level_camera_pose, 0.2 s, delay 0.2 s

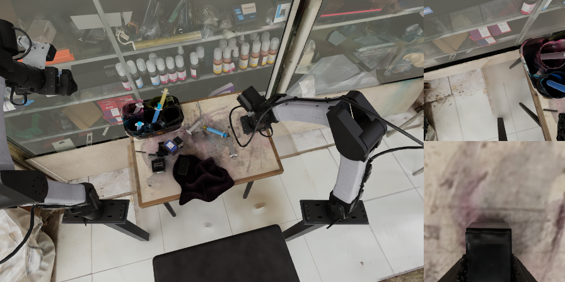R 144 817 503, -8 94 33, 97 0 24, 29. L -439 527 461, 0 87 49, 100 0 -2, 94. Camera 837, -1 88 48, 100 1 0
R536704376492594533597500524029 L390632365500587549600500498094

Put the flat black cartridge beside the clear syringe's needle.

R536703376492594533597500524055
